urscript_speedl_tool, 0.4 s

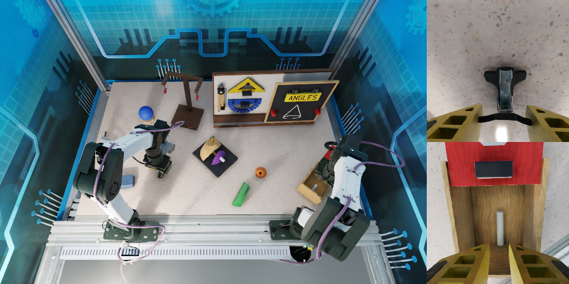R 408 854 328, 11 99 13, 74 0 -68, 16. L -229 922 397, -1 100 -10, 93 -2 -36, 37. Camera 961, -1 87 50, 100 1 0

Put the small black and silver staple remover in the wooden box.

speedl(in_tool([0.018, -0.016, -0.026, 0.02, 0.19, -0.17]), a=5) # right
rq_move(204) # right
speedl(in_tool([-0.023, 0.003, -0.054, -0.01, -0.04, -0.01]), a=5) # left
rq_move(172) # left
